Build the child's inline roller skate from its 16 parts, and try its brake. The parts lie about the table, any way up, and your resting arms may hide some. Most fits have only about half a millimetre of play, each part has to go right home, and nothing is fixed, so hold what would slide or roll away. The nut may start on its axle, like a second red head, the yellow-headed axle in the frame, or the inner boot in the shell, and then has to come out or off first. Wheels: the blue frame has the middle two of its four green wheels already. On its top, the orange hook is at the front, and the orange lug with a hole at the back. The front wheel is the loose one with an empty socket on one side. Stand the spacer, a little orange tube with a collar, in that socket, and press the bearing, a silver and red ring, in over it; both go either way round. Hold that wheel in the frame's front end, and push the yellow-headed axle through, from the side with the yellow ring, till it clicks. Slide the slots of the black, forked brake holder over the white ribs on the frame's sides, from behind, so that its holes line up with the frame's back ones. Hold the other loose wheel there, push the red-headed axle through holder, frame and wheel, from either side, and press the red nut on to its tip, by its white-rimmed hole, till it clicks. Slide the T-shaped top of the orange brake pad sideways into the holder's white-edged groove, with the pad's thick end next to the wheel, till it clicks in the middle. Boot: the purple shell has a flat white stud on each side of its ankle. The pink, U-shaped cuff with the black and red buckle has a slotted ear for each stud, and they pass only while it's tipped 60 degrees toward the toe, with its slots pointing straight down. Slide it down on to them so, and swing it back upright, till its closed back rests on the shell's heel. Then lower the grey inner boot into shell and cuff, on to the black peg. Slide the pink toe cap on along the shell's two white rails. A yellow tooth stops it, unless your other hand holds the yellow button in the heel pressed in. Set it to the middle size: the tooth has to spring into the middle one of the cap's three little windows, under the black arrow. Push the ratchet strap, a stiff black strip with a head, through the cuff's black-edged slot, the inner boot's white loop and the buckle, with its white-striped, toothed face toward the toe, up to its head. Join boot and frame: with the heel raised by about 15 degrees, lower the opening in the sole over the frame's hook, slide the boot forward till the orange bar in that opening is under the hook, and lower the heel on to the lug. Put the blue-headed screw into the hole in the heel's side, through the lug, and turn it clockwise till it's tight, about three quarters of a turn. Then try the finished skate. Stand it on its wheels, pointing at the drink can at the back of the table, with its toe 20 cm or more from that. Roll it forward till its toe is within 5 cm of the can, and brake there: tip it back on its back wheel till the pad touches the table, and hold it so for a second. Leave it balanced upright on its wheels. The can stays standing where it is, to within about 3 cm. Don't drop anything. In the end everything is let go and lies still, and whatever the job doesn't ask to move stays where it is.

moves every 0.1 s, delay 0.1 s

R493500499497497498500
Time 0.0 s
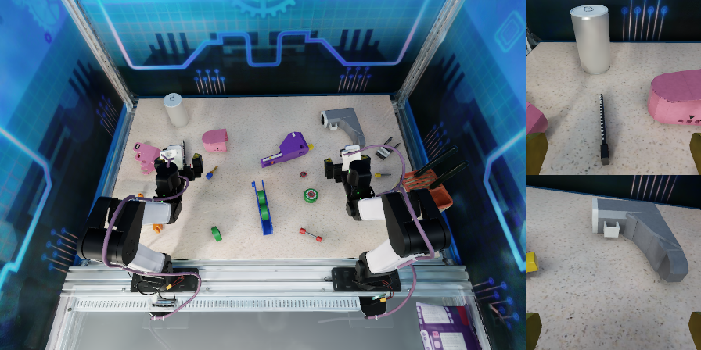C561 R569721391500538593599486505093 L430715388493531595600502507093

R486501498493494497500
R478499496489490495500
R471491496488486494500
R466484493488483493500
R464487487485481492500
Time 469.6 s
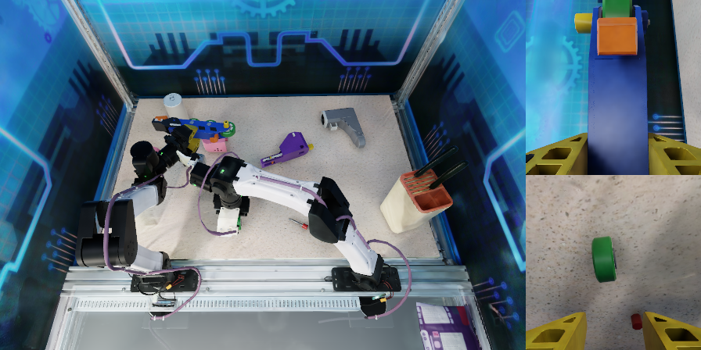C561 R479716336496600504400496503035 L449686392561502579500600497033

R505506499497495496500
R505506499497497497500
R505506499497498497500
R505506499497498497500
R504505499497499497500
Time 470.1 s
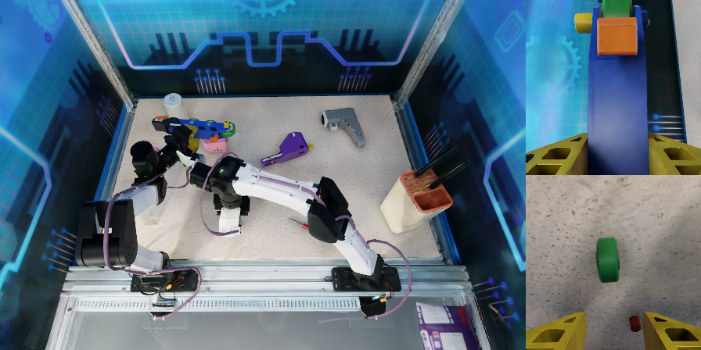C561 R479717336498600503400498498035 L449686392561502579500600497033

R503504500
hold
hold
hold
R499499499
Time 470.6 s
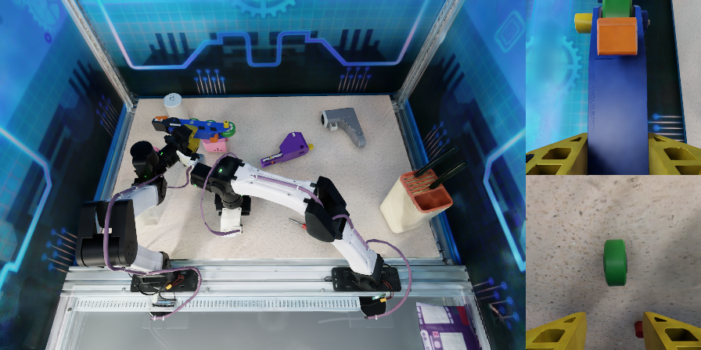C561 R480718336501600502400501498035 L449686392561502579500600497033

R499499499
R499499499
hold
hold
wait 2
R500500500500504501536
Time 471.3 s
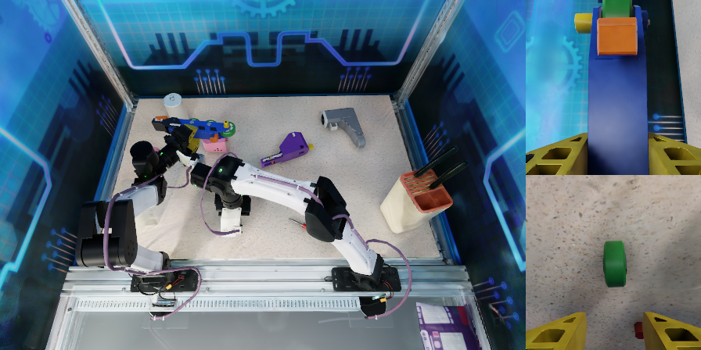C561 R480718336501600501400501498035 L449686392561502579500600497033

R500501500499509502536
R500502500498515502520
R501502500498519503500
R501503499497523504500
R501504499497525505500
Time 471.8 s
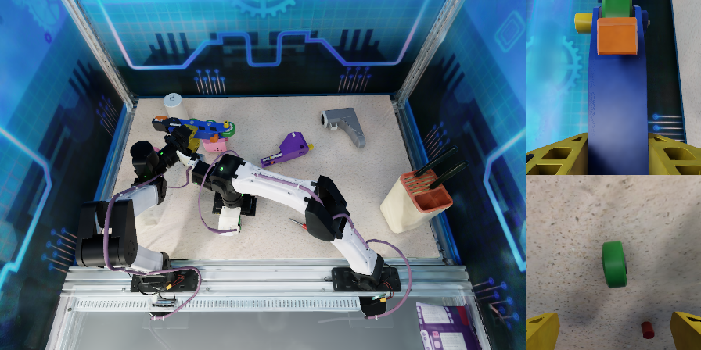C561 R481719336501600498401501512070 L449686392561502579500600497033

R499501499497527506500
R497496500498528508500
R495491500499529509500
R495489500500529510500
R494490501500530510500
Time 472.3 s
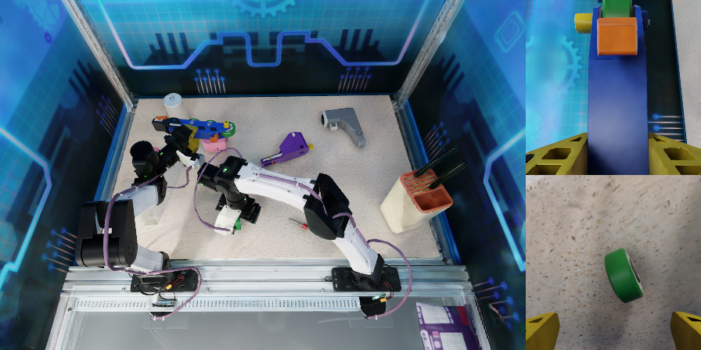C561 R482723335499600494408502539070 L449686392561502579500600497033

R495491501499530510500
R494492502499530510500
R494492502499530510500
R493492502499529510500
R493491501499529510500
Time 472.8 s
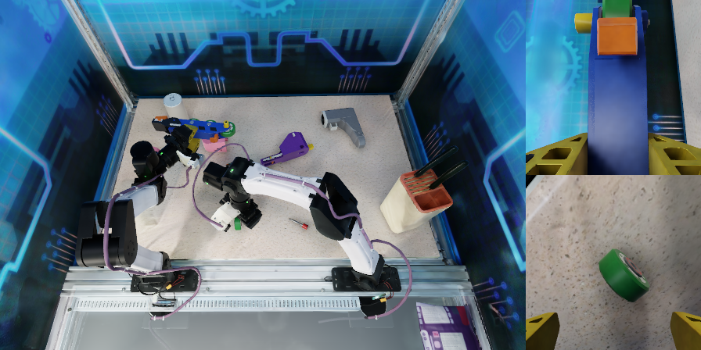C561 R483724335493599492426500567070 L449686392561502579500600497033

R493491502499529510500
R493491502499530510500
R493491503500530511500
R493491503500530511500
R492491503500529511500
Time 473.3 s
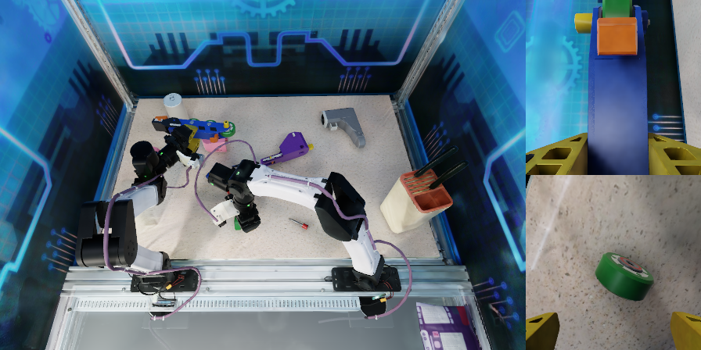C561 R483726334488599492452501588070 L449686392561502579500600497033

R491490504500529511500
R491490504500526511500
R492490504500524511500
R492489504501521510500
R492489504501518510500
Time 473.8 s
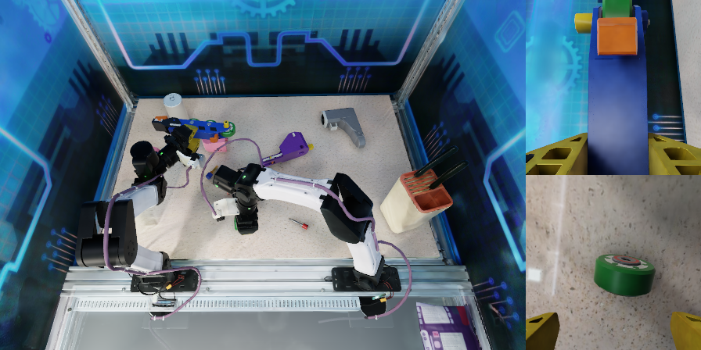C561 R484727334483598494480503598070 L449686392561502579500600497033

R491488504502513509500
R492488504503508508500
R492488504503505508500
R493488504504503507500
R493488503504503507500
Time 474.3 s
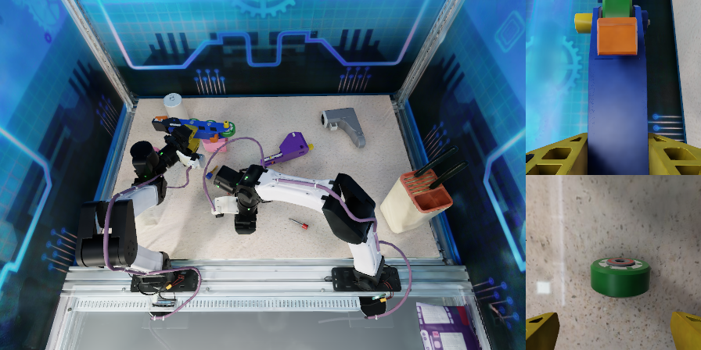C561 R483727334480598495491503600070 L449686392561502579500600497033

R494489503503502506500
R494493503503501504500
R496498502
R499502500
R501503500
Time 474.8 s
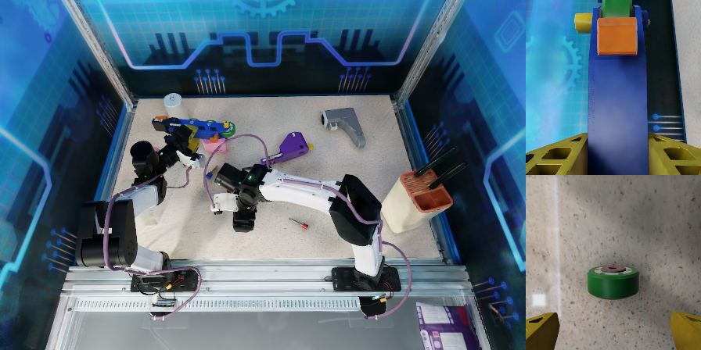C561 R481724335474596498493500600070 L449686392561502579500600497033

R502503500
R502502501
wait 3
R499511500
R496520500499500500500
R495527500
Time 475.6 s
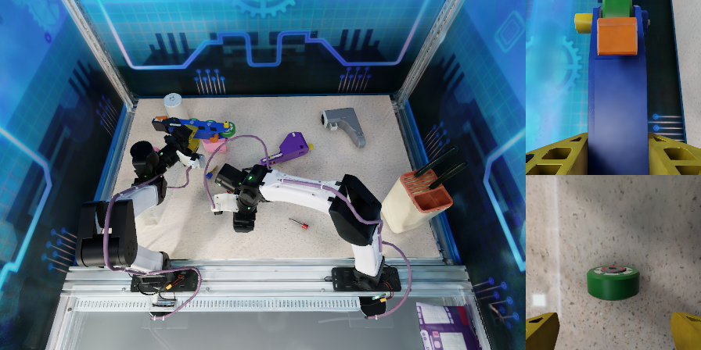C561 R482725335474596498493500600070 L449686392561502579500600497033

R493529501
R493528501
R494527501
R494525500
R495523500
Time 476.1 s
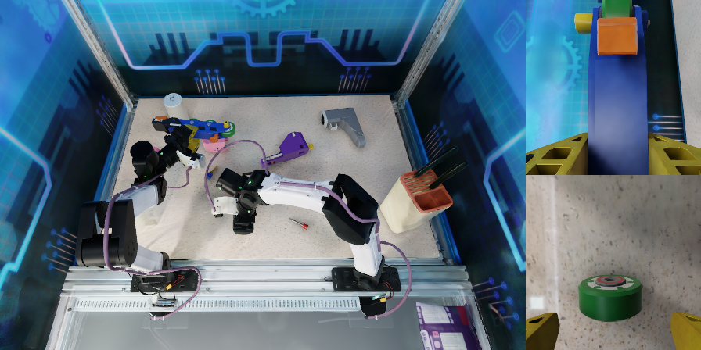C561 R480730335473596499493499600070 L449686392561502579500600497033

R496522499
R497522498498500497500
R497522497498500497500
R496523497498500497500
R496520497
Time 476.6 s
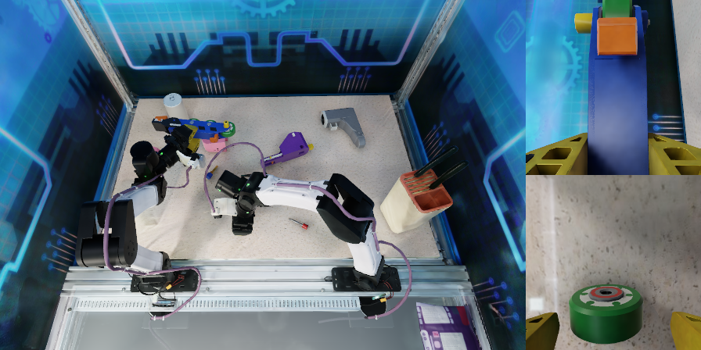C561 R479734336472596499494499600070 L449686392561502579500600497033

R497517497
R498515496
R499514496
R499514496
R500512496
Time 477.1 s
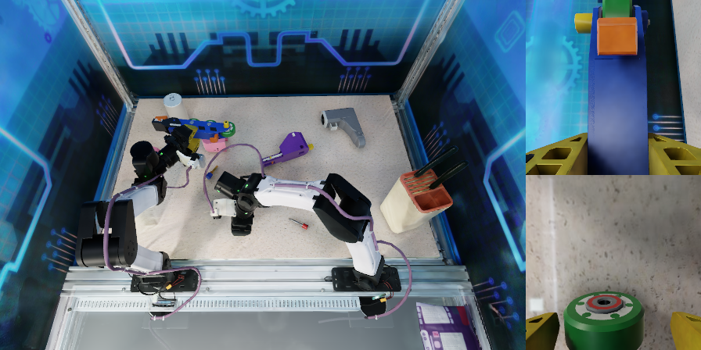C561 R478737336473596498494500600070 L449686392561502579500600497033

R500507498
hold
hold
hold
R500500500500500500466
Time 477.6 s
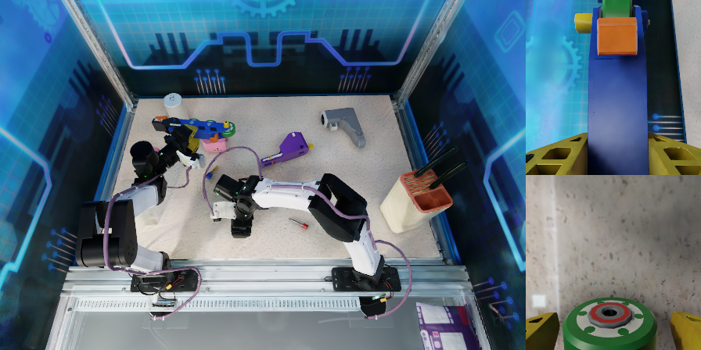C561 R479739335475597497494501600070 L449686392561502579501600497033

R500500500500500500466
R500492500500500500481
R500484500500500500488
R500477500500500500488
R499470500500500501488
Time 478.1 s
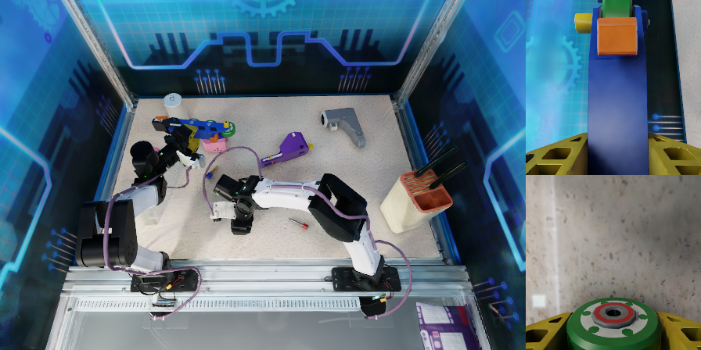C561 R479739335475597497494501600049 L449686392561502579501600497033

R498471501
R499475501
R499478500
R498478501
R497478501501500503490
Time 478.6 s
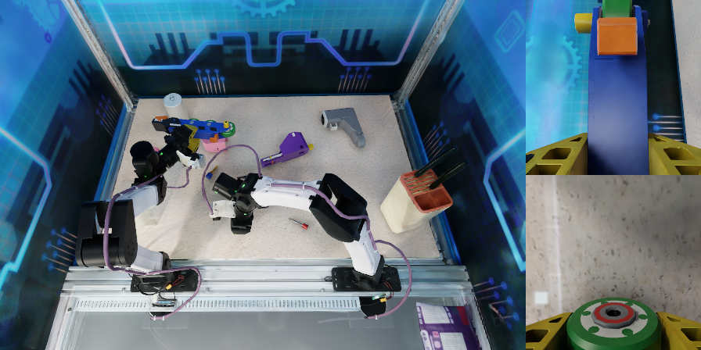C561 R479737335477597497494502600049 L449686392561502579501600497033

R497478502501500503490
R497479502502500503490
R498483501501500503490
R499490500
R499497500
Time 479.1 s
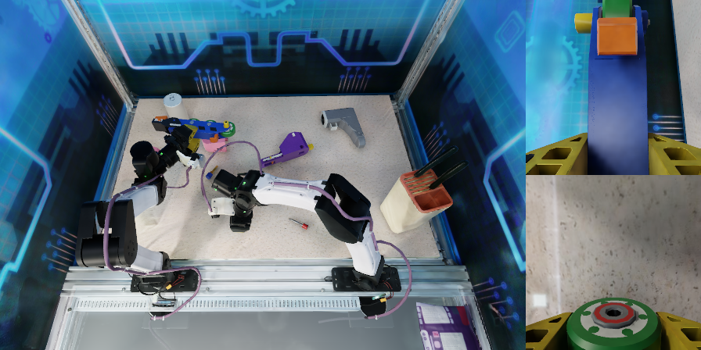C561 R478732335474597498494501600049 L449686392561502579501600497033

hold
R500502500
R499502500
R499502500
R499502500
R499502500
R500503500
R500503500
R500503500
R506502503500504500490
R511502505500508500490
R519503508500514499490
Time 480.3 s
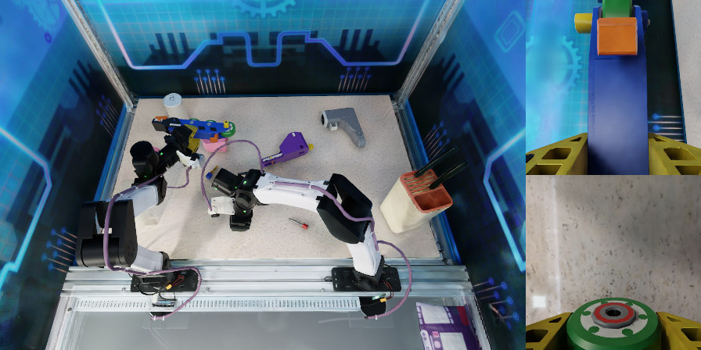C561 R478731335474597498495501600050 L449686392561502579501600497033

R525503511500518499490
R530501517502522500490
R531500520503524500490
R531500521504525500490
R530501521504525500490
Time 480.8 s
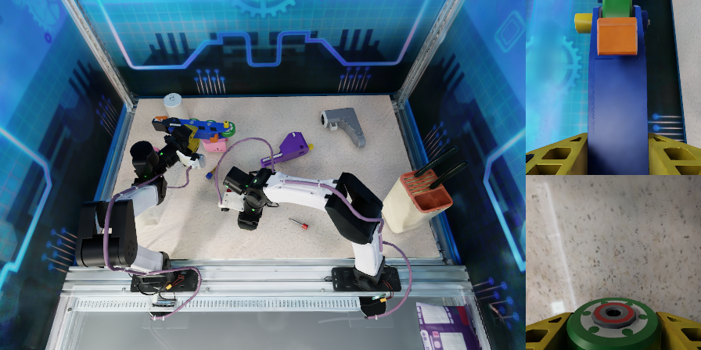C561 R487732338476597500516504599050 L449686392561502579501600497033

R528502520504524500490
R526502518504522500490
R521502516505518500490
R519501514505515500490
R513501511505511500490
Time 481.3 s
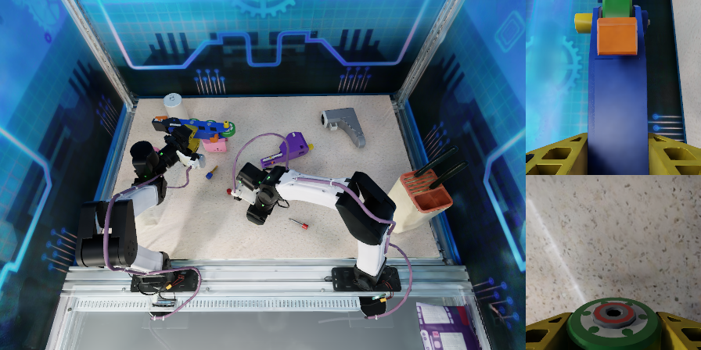C561 R496733343478597506540504592050 L449686392561502579501600497033

R510500509504507500490
R507505507504504500490
R507509506504503499490
R507511506504503499490
R507512505504503499490
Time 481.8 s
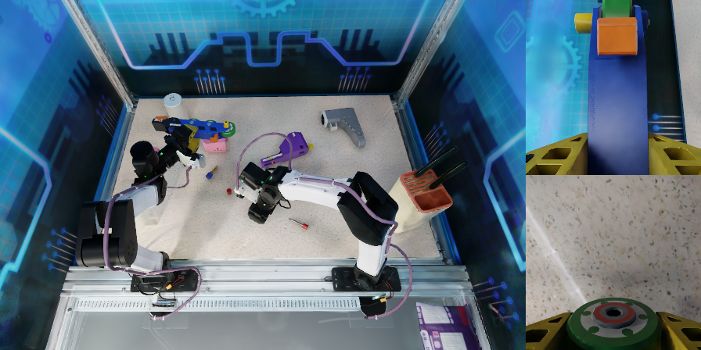C561 R497733344478597508545503589050 L449686392561502579501600497033

R506514505504502499490
R507515505503502499490
R506515505503502498490
R506517505503502498490
R507516505503502498490
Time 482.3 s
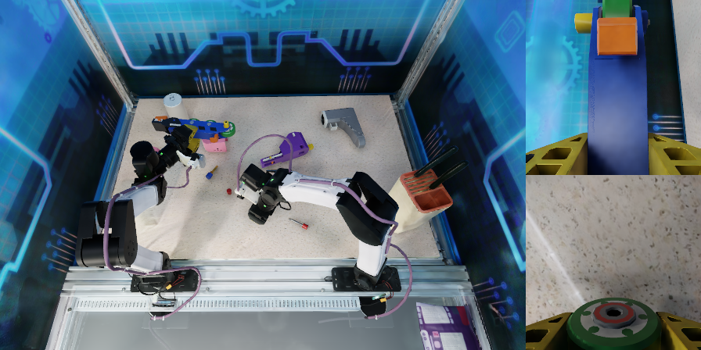C561 R496735345476597509546503589050 L449686392561502579501600497033

R508516504502502497490
R509515503502502497490
R508514504502502497490
R509514503502502496490
R509514503502502496490
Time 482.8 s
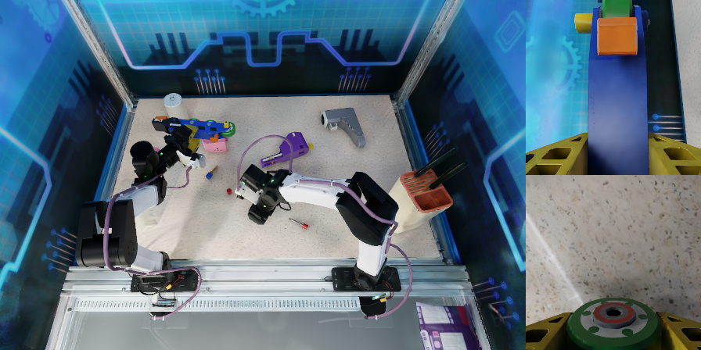C561 R496736345476596510546502589050 L449686392561502579501600497033

R508512503501501496490
R505509503
R502505502
R501502501
hold
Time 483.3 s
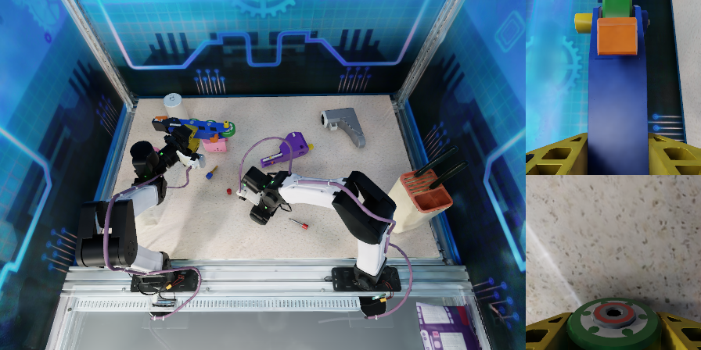C561 R498739346479597512547500588050 L449686392561502579501600497033

hold
hold
R501500499500500500522
R500500500500500500522
R500500500500500500516
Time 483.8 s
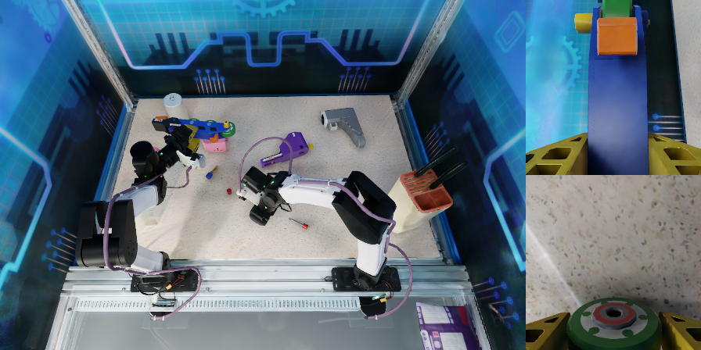C561 R498739346479597512547500588061 L449686392561502579501600497033

hold
R501490499
R503481498
R504471497
R505461497
R502453498
R499450500502500503500
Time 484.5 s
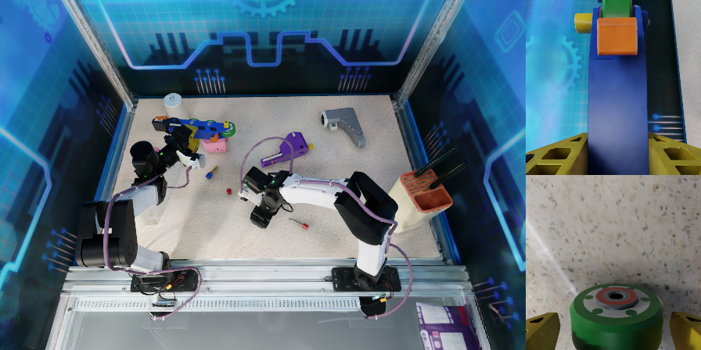C561 R500737345481598510547500588069 L449686392561502579501600497033

R499460501502500503500
R501471499
R502479498
R500480500
R499480501
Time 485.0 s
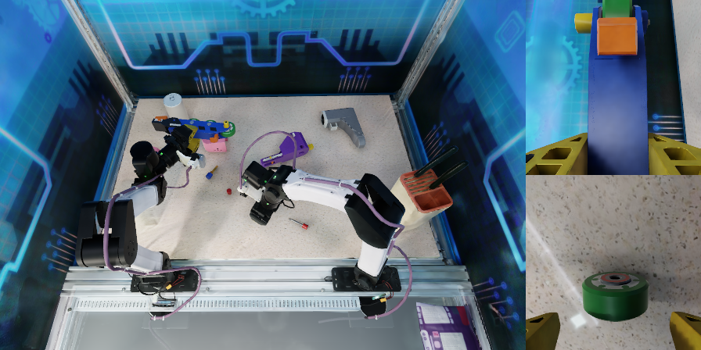C561 R500731345481598511547500588069 L449686392561502579501600497033

R498479501502500503500
R497481502502500503500
R497486502
R499494501
hold
